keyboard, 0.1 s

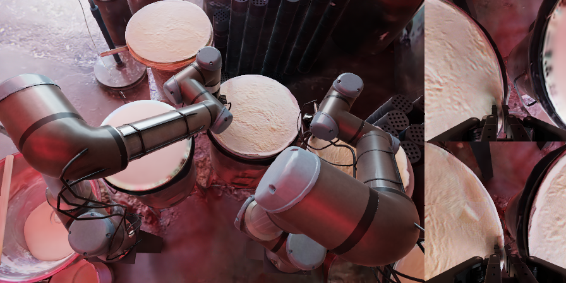R 398 923 424, 3 100 -3, -85 4 53, 9. L -3 927 526, 0 100 0, -99 0 -12, 10. Camera 1775, 1 92 39, 100 -1 0

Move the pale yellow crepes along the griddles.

R> a16 r13 w10 x9 L> a18 r13 s4 x10
